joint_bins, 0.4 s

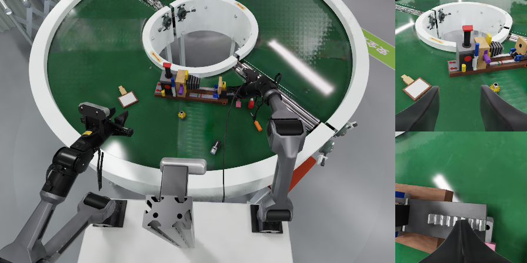R joints 4 126 -94 32 41 -17, 523 -198 47, 43 35 -83, 8 -93 -35, 0. L joints -16 41 -42 1 28 -1, 254 224 281, 89 -25 -38, -27 -96 1, 40. Camera -145 -39 921, 47 1 -88, 4 -100 1

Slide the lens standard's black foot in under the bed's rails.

120 127 125 130 134 121 0 128 128 128 128 128 128 106
